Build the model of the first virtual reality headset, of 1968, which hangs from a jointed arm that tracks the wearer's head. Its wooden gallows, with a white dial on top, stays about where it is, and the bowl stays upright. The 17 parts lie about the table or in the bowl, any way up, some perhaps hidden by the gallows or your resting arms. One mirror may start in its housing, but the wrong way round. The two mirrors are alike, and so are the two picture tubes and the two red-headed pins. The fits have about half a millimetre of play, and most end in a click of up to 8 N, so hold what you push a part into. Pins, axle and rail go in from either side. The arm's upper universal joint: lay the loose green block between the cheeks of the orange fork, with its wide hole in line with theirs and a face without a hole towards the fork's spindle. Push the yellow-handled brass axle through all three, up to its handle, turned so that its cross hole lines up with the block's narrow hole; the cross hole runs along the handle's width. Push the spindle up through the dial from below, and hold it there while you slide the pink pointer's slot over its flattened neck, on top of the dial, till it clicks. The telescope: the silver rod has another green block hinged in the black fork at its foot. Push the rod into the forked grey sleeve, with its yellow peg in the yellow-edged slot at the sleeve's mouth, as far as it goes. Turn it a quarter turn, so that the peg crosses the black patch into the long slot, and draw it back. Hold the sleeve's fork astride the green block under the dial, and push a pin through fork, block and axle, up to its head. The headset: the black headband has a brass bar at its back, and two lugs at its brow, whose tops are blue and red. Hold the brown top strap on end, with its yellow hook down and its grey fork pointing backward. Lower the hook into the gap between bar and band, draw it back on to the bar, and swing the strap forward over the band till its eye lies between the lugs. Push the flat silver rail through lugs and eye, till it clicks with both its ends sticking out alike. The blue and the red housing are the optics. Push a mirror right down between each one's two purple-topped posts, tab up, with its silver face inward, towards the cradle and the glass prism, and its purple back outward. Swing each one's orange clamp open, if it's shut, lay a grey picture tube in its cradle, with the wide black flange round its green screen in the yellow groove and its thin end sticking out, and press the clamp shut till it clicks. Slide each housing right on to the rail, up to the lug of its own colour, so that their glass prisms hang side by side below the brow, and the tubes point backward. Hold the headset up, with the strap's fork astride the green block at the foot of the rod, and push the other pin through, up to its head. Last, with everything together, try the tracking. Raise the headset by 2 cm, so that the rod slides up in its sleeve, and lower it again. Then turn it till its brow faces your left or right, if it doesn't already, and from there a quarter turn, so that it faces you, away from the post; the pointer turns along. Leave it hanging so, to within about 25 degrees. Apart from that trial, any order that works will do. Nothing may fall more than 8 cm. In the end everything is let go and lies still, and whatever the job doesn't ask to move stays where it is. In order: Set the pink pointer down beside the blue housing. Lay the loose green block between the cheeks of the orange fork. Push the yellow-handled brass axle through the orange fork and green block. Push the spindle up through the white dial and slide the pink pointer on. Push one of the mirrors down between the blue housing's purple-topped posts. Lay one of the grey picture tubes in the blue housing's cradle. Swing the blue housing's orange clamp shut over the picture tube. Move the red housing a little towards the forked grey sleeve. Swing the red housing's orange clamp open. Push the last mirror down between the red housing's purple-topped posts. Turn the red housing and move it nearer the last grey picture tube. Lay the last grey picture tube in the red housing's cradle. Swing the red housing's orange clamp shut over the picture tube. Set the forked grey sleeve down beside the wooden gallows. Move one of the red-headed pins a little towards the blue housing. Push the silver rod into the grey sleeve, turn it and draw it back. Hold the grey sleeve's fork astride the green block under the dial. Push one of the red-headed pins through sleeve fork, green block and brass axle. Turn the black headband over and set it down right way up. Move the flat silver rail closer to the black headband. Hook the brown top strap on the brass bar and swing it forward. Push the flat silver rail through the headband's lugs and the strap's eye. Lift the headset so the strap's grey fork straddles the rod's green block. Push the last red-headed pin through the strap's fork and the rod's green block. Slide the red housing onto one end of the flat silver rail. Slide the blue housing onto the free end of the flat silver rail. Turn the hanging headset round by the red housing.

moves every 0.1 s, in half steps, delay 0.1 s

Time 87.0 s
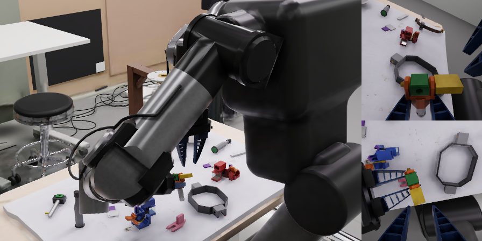C523 R505655530496600495586506551030e541562586 L500672532565539565576461447022e475605440

R500512498496514501500 L494510485487496508490
R502512498496514499500 L492510483489496509490
R499516496494520501500 L486514480485492510490
R498518498494522501500 L483516474480490512490
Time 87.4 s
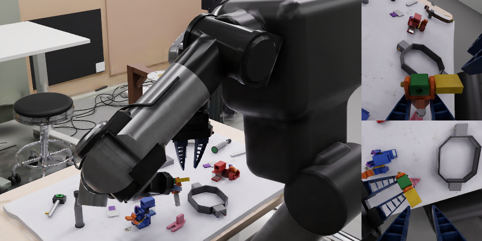C523 R505657529494599492592509539030e542565587 L497674530558550564581461456022e472600436

R502514498496514501500 L492512481487494508490
R502512496496514501500 L490510483489496509490
R501514496494520501500 L484512480487492510490
R500518498494522501500 L479512477484492514490
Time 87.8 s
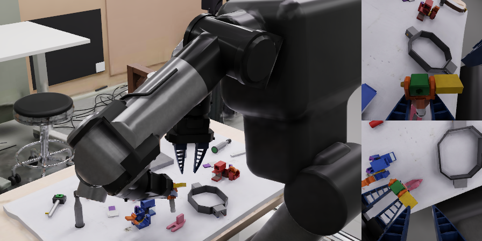C523 R505660529492599490595511528030e543567588 L494676526552559562585462464022e470595433

R502514498496516499500 L486510482487494510490
R502514496494514499500 L486506484491494511490
R499514496494518501500 L482508482490492513490
R500516498494520499500 L478510479488492515490
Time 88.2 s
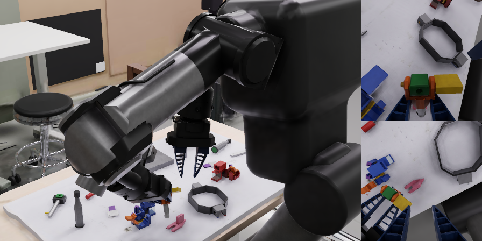C523 R504663528489599487598512513030e545570590 L490678522542570559591467475022e466588432

R502514496494518499500 L482508482488492513490
R500516498494518501500 L482504482490492513490
R500516498494518501500 L480504481492492513490
R502516496494518499500 L476504481492492515490
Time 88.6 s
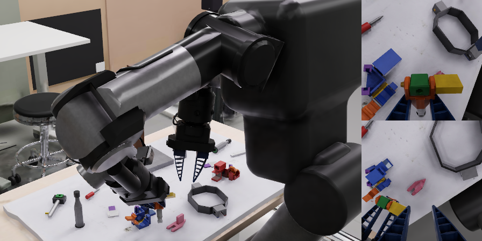C523 R504665528487598485599513501030e547573591 L486679519532576556595473483022e464583431

R501514496494518499500 L478506481492492515490
R500514498494518499500 L478502483494494515490
R500516498494518499500 L478502481494492515490
R500516498494518499500 L474502481494490515490
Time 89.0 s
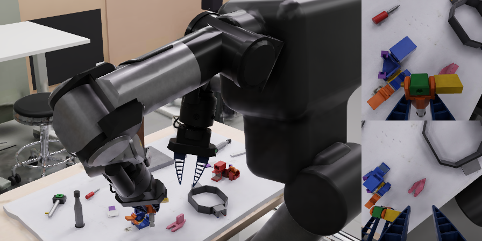C523 R504668527485597483598513488030e549576591 L481680516520582553598482491022e464579429

R500516498494518499500 L476502481496492516490
R500510500496510499500 L485500488497494510490
R500510498494510499500 L487500490499494510490
R498512498494516499500 L479498489500492514490
